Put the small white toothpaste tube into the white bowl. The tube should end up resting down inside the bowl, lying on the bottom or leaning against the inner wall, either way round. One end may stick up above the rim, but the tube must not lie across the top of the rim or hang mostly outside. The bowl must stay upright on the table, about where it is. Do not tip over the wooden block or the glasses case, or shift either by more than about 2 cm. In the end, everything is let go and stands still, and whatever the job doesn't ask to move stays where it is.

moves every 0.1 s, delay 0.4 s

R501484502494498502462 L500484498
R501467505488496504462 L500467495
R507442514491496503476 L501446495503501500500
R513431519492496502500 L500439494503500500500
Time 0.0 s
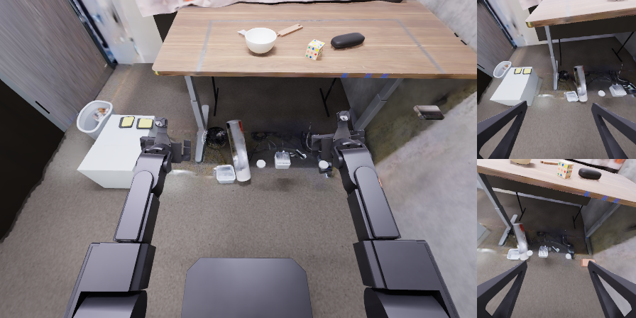C558 R573628351510552585598482500099e579607233 L441632350495554584599513498099e431607232

R511437516491496503500 L496437494504500501500
R509443513490496503500 L497436494504500501500
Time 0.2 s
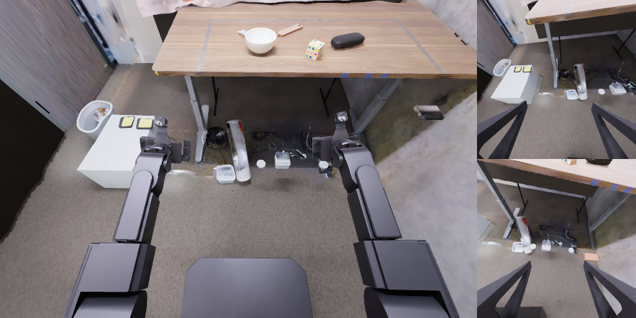C558 R571630348505563578599486504075e580606234 L441630349495556583599513497099e431607232

R509446512489496503500 L496442497504500501500
R509447512490496503500 L497448500505500500500
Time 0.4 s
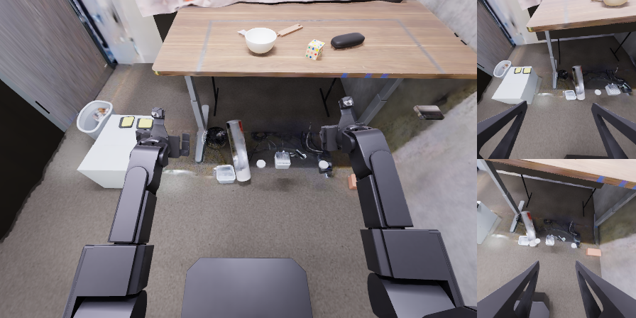C558 R572620350501571571599490509059e583604240 L442620347496557582599512497099e431607232

R509466511496499501500 L497471500504500501500
R508486508e514490509 L497487501503500501500
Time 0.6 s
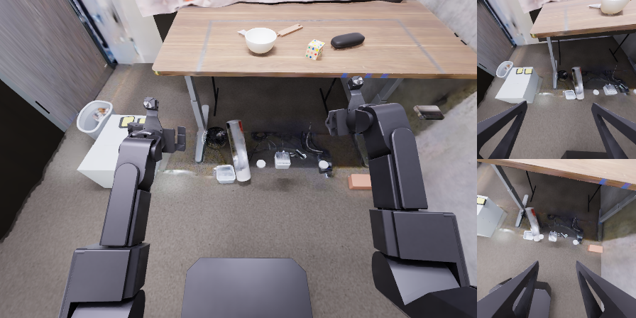C558 R572610351496578563599495513060e586601248 L442611345496558582599512497099e430607233

R505504500e512496498 L497498499
R505505499 L497498500
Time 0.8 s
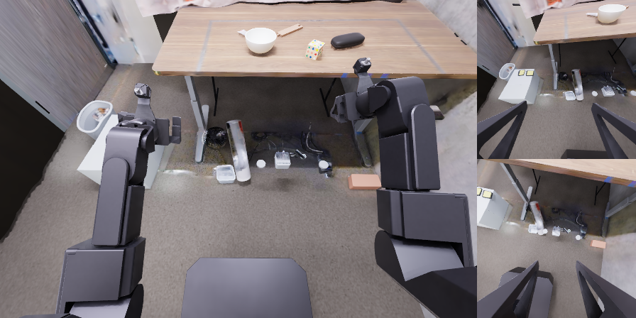C558 R572600352491584554598500518060e588597256 L442601344496556582599512497099e429606235

R504503500 L497498500
R503503500 L497498500
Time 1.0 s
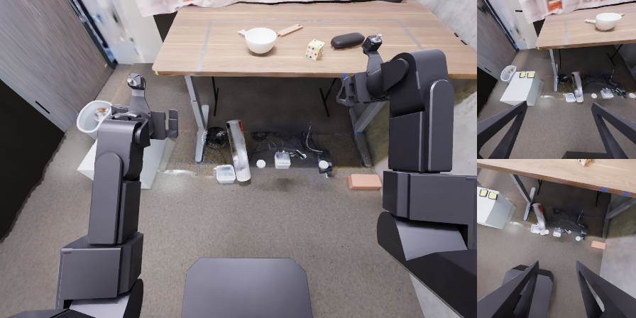C558 R573592355489584554598501518060e589594262 L442596345496555584599512497099e429606236

R503502500 L498498500
R502502500
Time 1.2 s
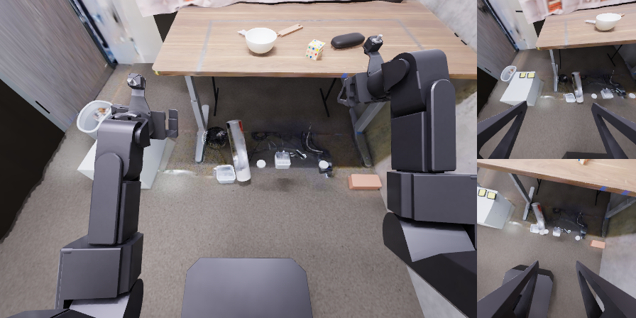C558 R574593355490584553598500518060e591594262 L442596345496555584599512497099e429606236

hold
hold
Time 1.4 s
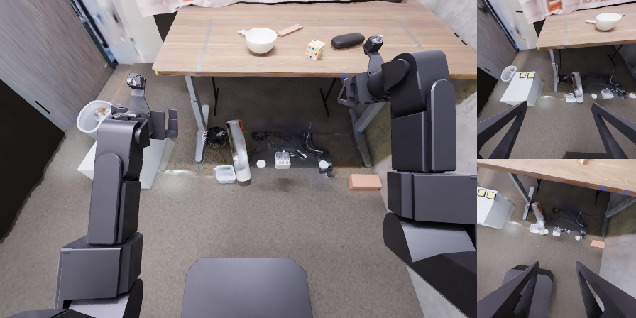C558 R574593355490584553598500518060e591593261 L442596345495555584599512497099e429606236

hold
B505498502
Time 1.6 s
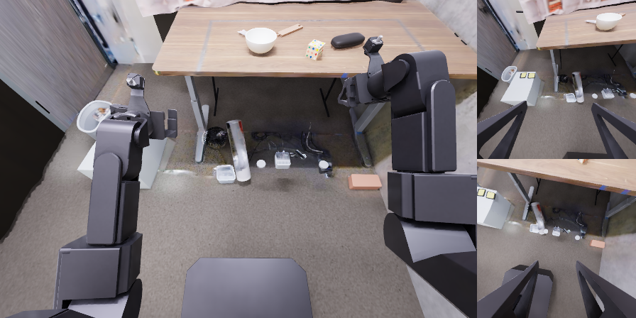C558 R575593355490584553598500518060e591593261 L441596344495554584599512497099e429606236

B509496505
B514494507
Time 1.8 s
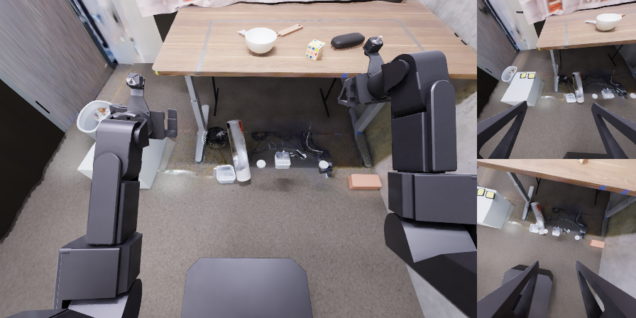C558 R575594355491584553598500518060e592593262 L441595344495554584599513497099e429606236

B517492508
B519491509
B519491509
B519491509
B519491509
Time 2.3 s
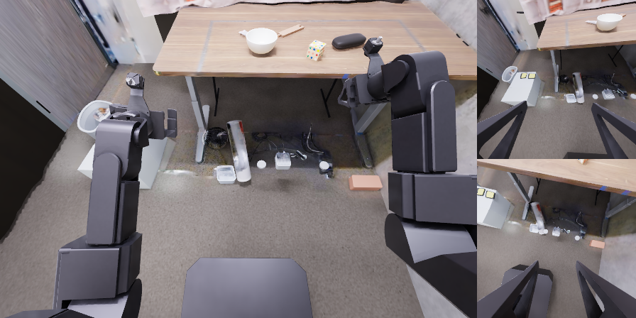C558 R575594355491584553598500518060e592593261 L441595344495554584599513497099e429606236

B519491509
B518491509
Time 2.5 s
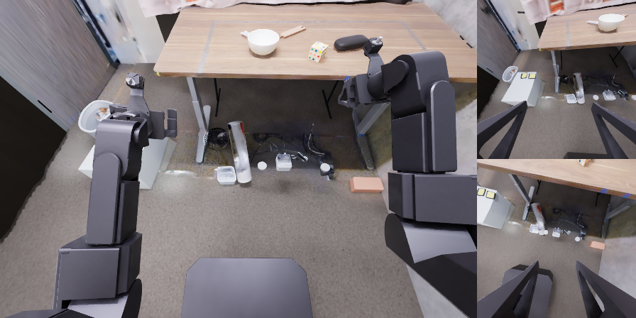C558 R575594355491584553598500518060e592593261 L441595344495554584599513497099e428606236

B518491509
B518491510
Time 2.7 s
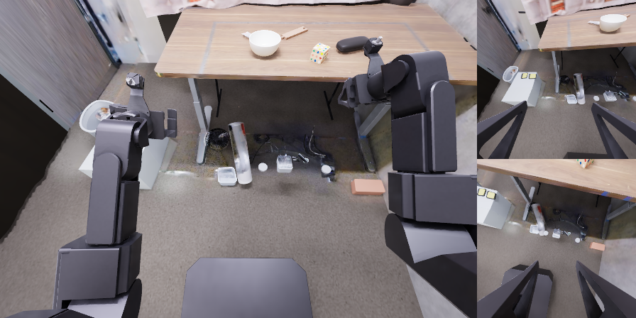C558 R575594355491584553598500518060e592593261 L441595344495554584599513497099e428606236

B519491509
B519491510
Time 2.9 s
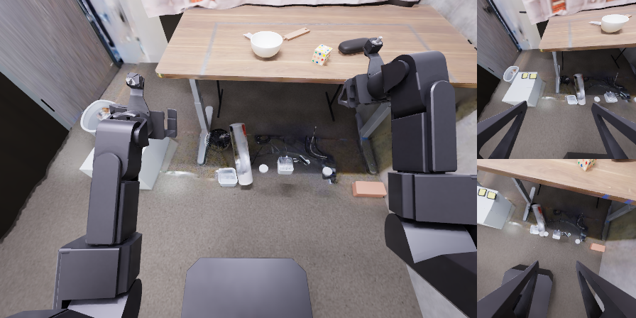C558 R575594355491584553598500518060e592593261 L441595344495554584599513497099e428606236

B519491510
B519491509
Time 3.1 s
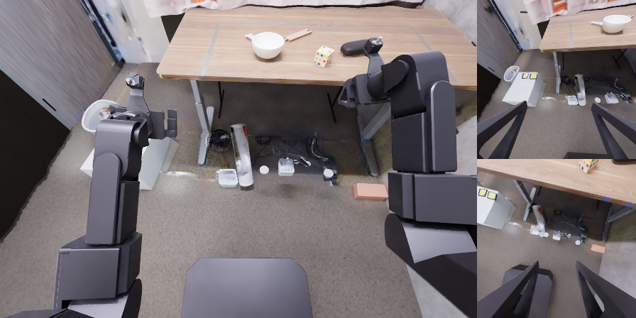C558 R575594355491584553598500518060e592593261 L441595344495554584599513497099e428606236

B519491509
B518491509
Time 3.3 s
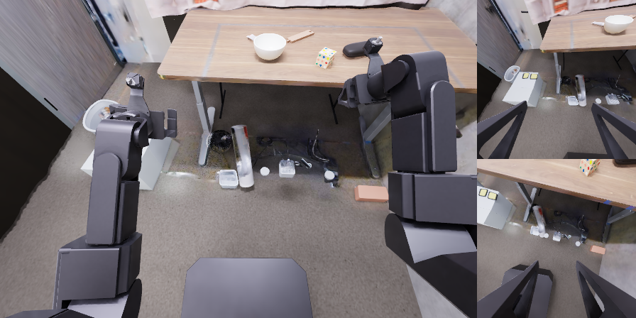C558 R575594355491584553598500518060e592593261 L441595344495554584599513497099e428606236

B518491509
B518491510
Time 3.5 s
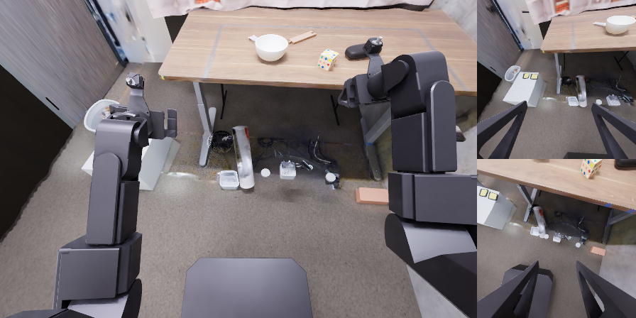C558 R575594355491584553598500518060e592593261 L441595344495554584599513497099e429606236

B519491510
B519491509
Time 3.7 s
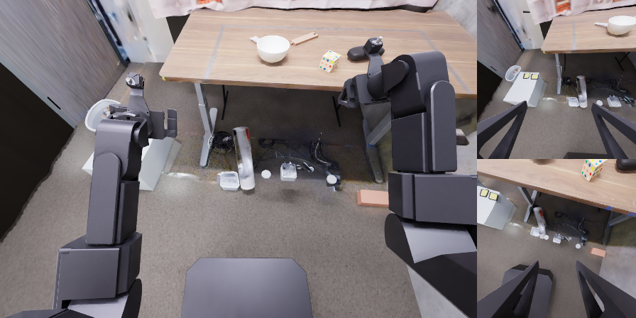C558 R575594355491584553598500518060e592593261 L441595344495554584599513497099e428606236

B519491509
B519491509
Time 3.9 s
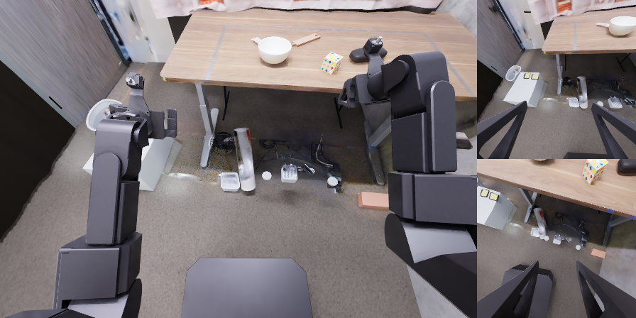C558 R575594355491584553598500518060e592593261 L441595345495554584599513497099e428606236

B518491509
B518491509
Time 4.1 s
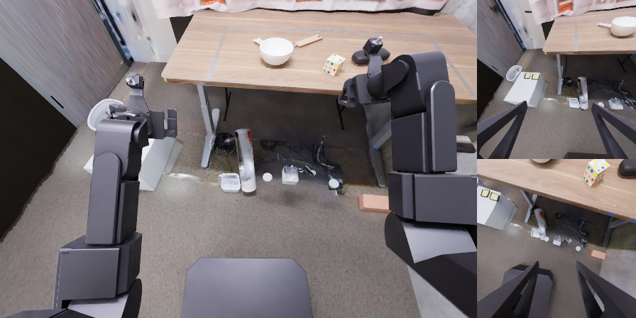C558 R575594355491584553598500518060e592593261 L441595345495554584599513497099e429606236

B518491509
B519491510
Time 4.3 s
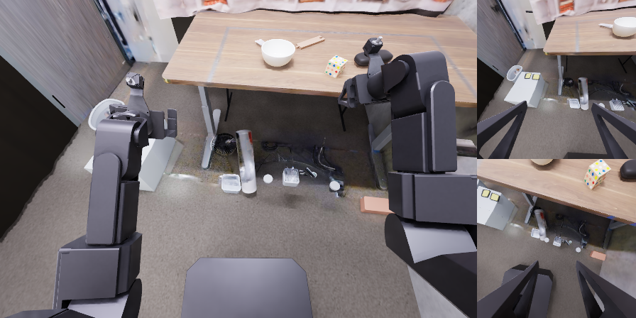C558 R575594355491584553598500518060e592593261 L441595345495554584599513497099e428606236

B519491510
B519491509
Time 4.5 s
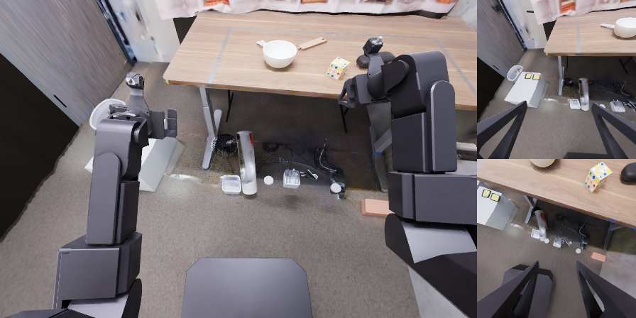C558 R575594355491584553598500518060e592593261 L441595345495554584599513497099e428606236

B519491509
B518491509
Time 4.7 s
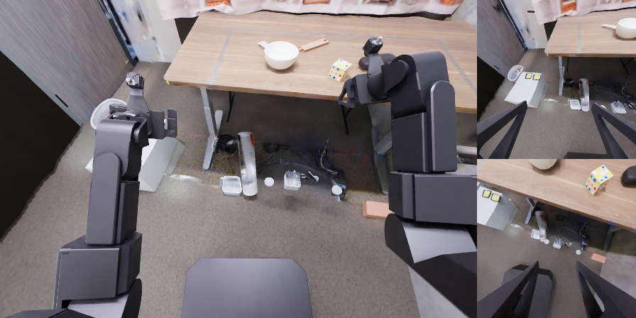C558 R575594355491584553598500518060e592593261 L441595345495554584599513497099e428606236

B518491509
B518491510
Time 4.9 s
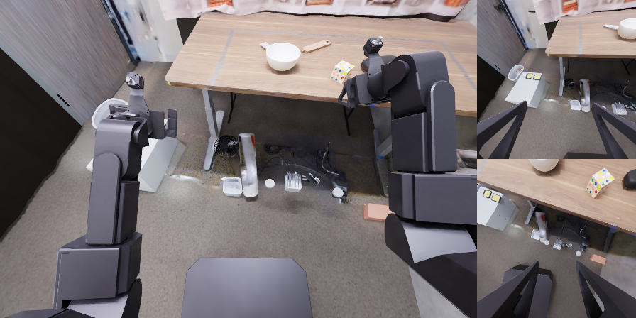C558 R575594355491584553598500518060e592593261 L441595345495554584599513498099e429606236

B518491510
B519491509
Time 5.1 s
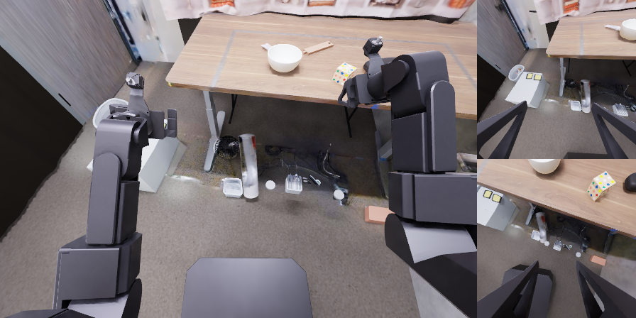C558 R575594355491584553598500518060e592593261 L441595345495554584599513498099e428606236

B519491509
B519491509
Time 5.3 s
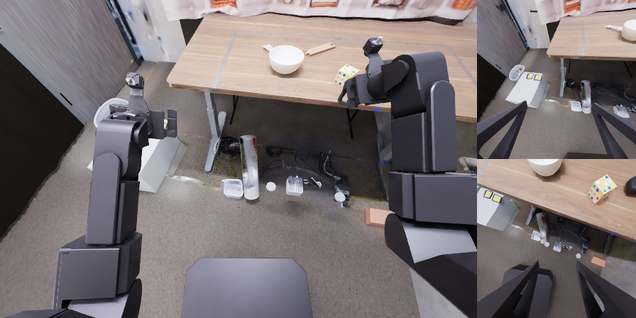C558 R575594355491584553598500518060e592593261 L441595345495554584599513498099e428606236

B519491509
B518491509
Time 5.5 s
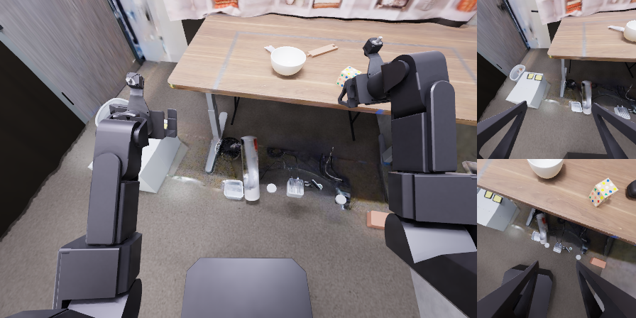C558 R575594355491584553598500518060e592593261 L441595345495554584599513498099e429606236

B518491510
B518491509
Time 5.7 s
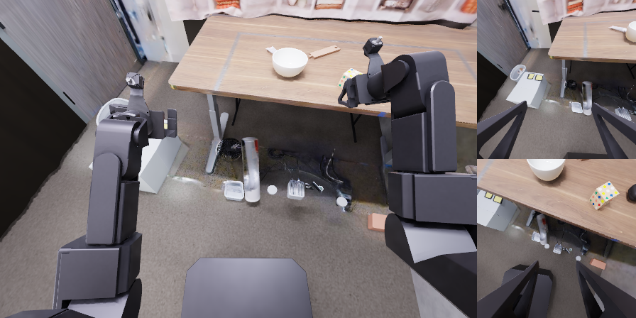C558 R575594355491584553598500518060e592593261 L441595345495554584599513498099e428606236

B518491509
B519491509
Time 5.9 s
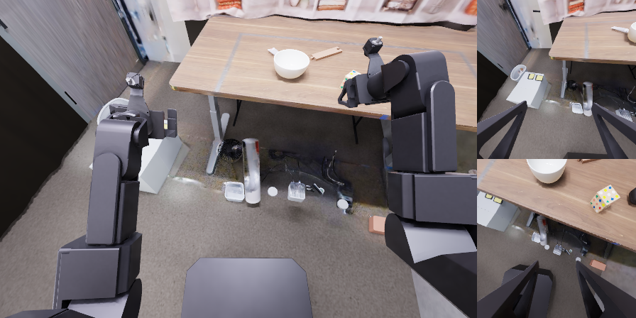C558 R575594355491584553598500518060e592593261 L441595345495554584599513498099e428606236

B519491509
B519491510
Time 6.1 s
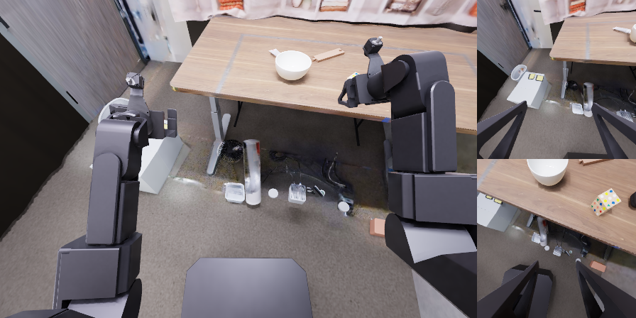C558 R575594355491584553598500518060e592593261 L441595345495554584599513498099e428606236

B519491510
B518491509
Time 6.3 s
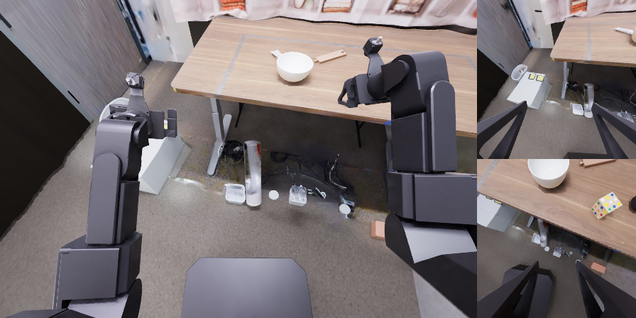C558 R575594355491584553598500518060e592593261 L441595345495554584599513498099e428606236

B518491509
B518491509
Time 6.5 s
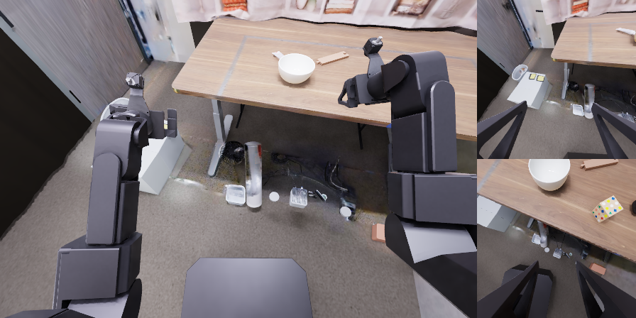C558 R575594355491584553598500518060e592593261 L441595345495554584599513498099e428606236

B518491509
B518491509
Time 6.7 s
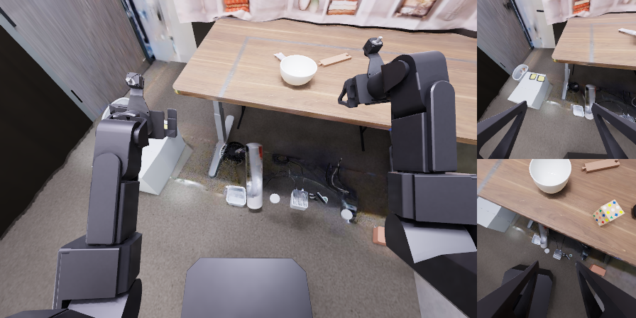C558 R575594355491584553598500518060e592593261 L441595345495554584599513498099e429606236

B518491509
B518491509
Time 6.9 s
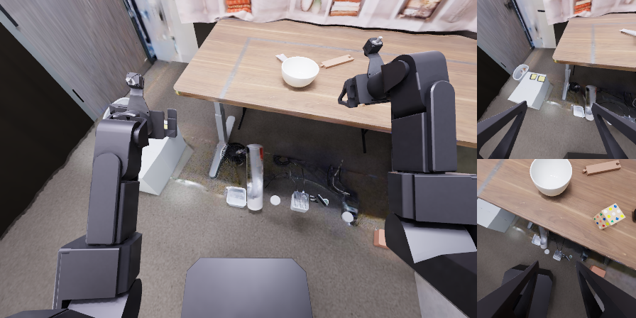C558 R575594355491584553598500518060e592593261 L441595345495554584599513498099e428606236

B519491509
B519491509
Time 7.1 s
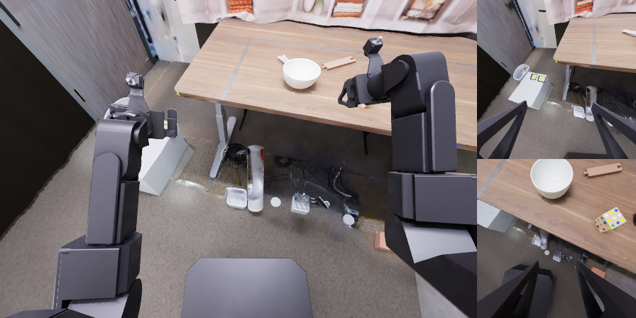C558 R575594355491584553598500518060e592593261 L441595345495554584599513498099e428606236

B519491509
B518491510
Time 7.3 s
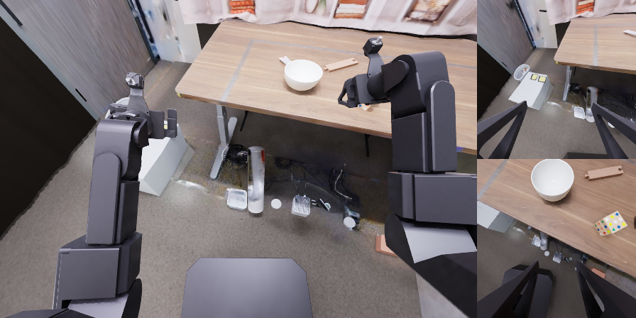C558 R575594355491584553598500518060e592593261 L441595345495554584599513498099e428606236

B518491510
B518491509
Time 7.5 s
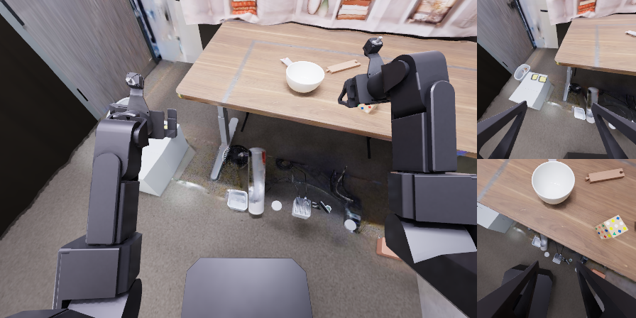C558 R575594355491584553598500518060e592593261 L441595345495554584599513498099e428606236

B518491509
B518491509
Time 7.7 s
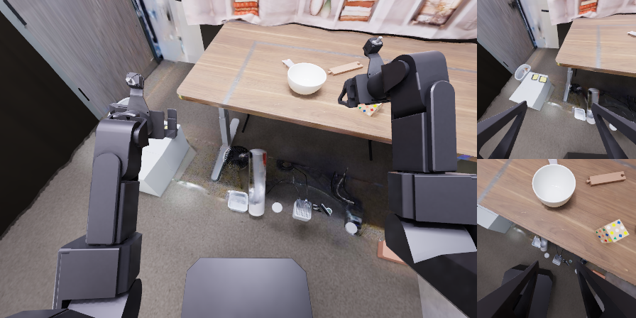C558 R575594355491584553598500518060e592593261 L441595345495554584599513498099e428606236

B518491509
B518491509
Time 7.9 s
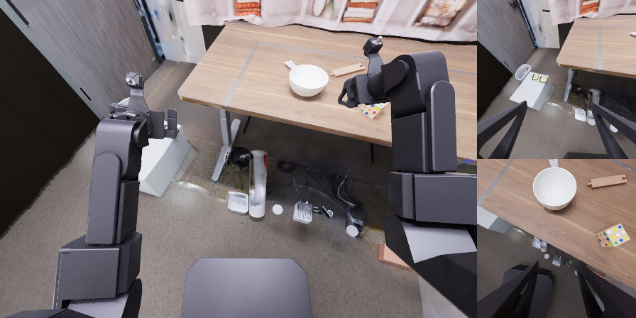C558 R575594355491584553598500518060e592593261 L441595345495554584599513498099e429606236

B518491509
B519491510
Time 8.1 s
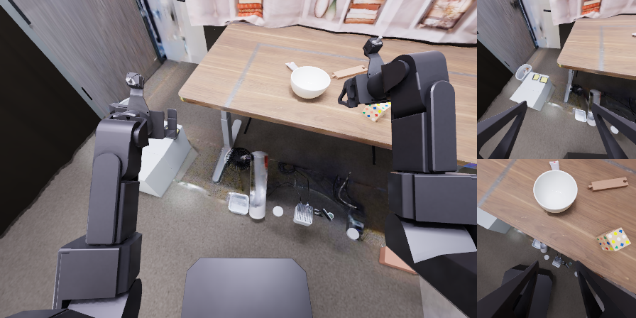C558 R575594355491584553598500518060e592593261 L441595345495554584599513498099e428606236

B519491510
B519490509
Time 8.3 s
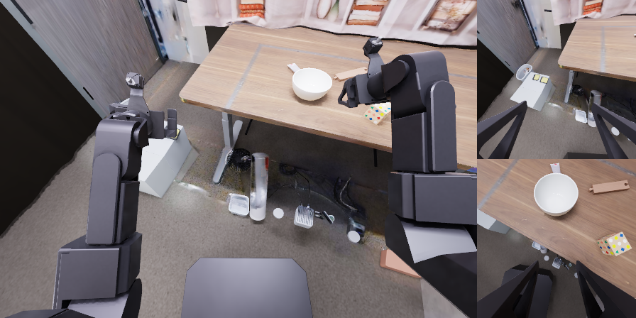C558 R575594355491584553598500518060e592593261 L441595345495554584599513498099e428606236

B518490509
B518490509
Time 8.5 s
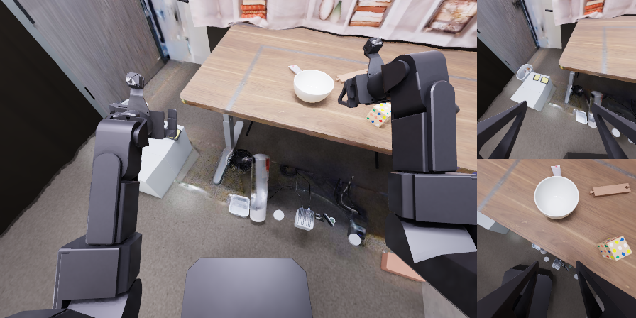C558 R575594355491584553598500518060e592593261 L441595345495554584599513498099e428606236

B518491509
B518491509
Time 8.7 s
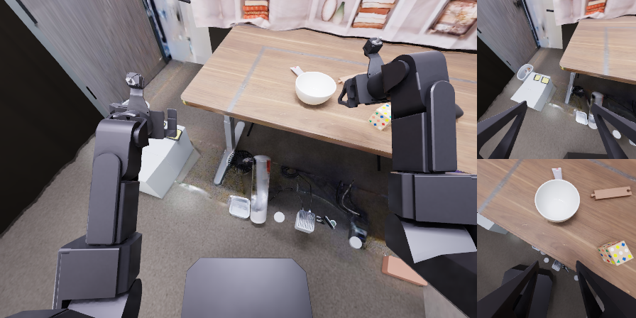C558 R575594355491584553598500518060e592593261 L441595345495554584599513498099e429606236

B518491509
B518491510
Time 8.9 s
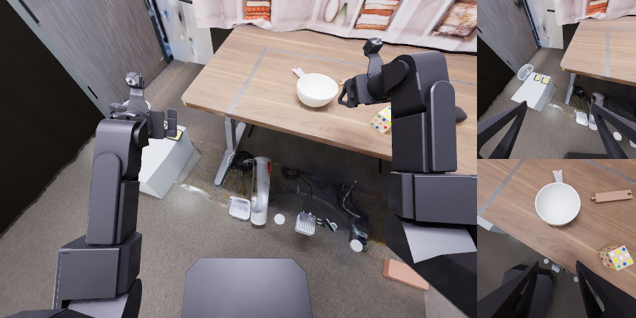C558 R575594355491584553598500518060e592593261 L441595345495554584599513498099e428606236

B518491510
B518491509
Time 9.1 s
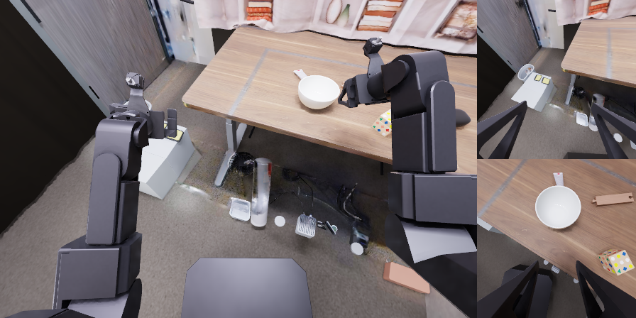C558 R575594355491584553598500518060e592593261 L441595345495554584599513498099e429606236

B518491509
B518491509
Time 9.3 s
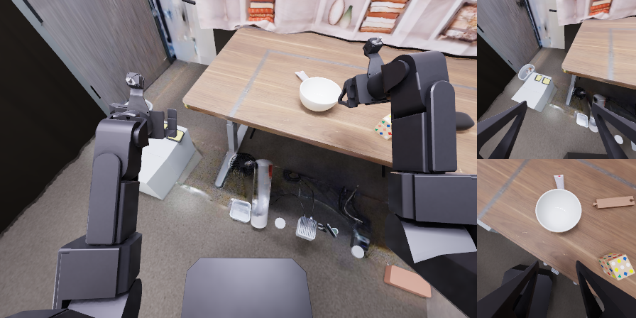C558 R575594355491584553598500518060e592593261 L441595345495554584599513498099e428606236

B518491509
B518491509
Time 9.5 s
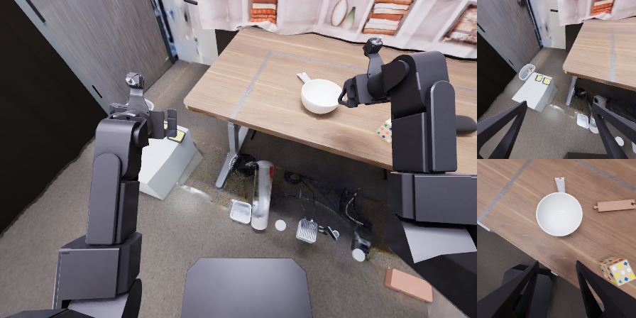C558 R575594355491584553598500518060e592593261 L441595345495554584599513498099e429606236

B519491509
B519491509
